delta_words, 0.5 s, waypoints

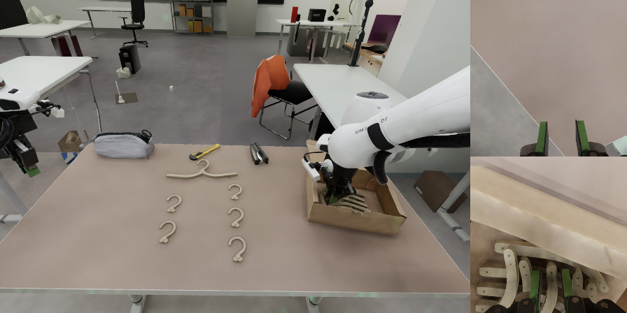R 325 546 521, 0 100 0, -25 0 97, 18. L -503 394 447, 0 100 0, 86 0 -50, 29. Camera 577, 2 60 80, 100 -3 0

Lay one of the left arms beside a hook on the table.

R left 1 away 1 tipaway 0 close 18 L right 0 tipaway 0 close 1
